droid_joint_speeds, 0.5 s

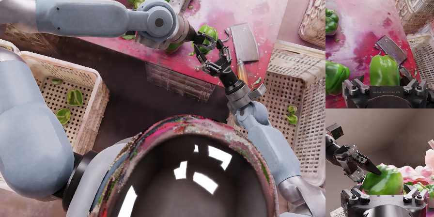R joints -43 63 -23 70 69 28 -43, 481 48 530, 52 80 30, 81 -35 -46, 91. L joints -21 -41 68 -113 -133 19 -45, 475 47 539, 37 -37 -85, -23 -92 31, 88. Camera 63 26 1431, 18 7 -98, 35 -94 0

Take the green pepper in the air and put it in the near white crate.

[0.00, 0.00, 0.00, 0.00, 0.00, 0.00, 0.00, 0.18, 0.03, -0.04, 0.01, 0.04, 0.03, -0.02, 0.02, 0.21]
